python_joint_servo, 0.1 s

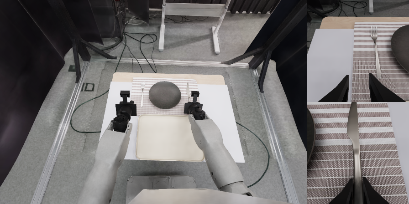R joints 2 -5 12 78 -17 -29 -17, 584 -180 16, 70 -6 -71, -8 -100 0, 14. L joints -13 12 -12 -101 16 31 -14, 541 188 135, 82 -3 -58, -3 -100 0, 27. Torso joints -277. Base. Head 0 64. Camera 161 59 875, 46 -1 -89, -1 -100 0
right.servo_j([0.031, -0.093, 0.208, 1.361, -0.298, -0.505, -0.295])
right.gripper.move(0.014)
left.servo_j([-0.220, 0.205, -0.201, -1.769, 0.286, 0.543, -0.237])
left.gripper.move(0.027)
torso.move(-0.277)
base.move(0.000, 0.000, 0.000)
head.move(0.000, 1.117)

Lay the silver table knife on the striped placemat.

right.servo_j([0.028, -0.093, 0.209, 1.360, -0.298, -0.501, -0.291])
right.gripper.move(0.030)
left.gripper.move(0.028)
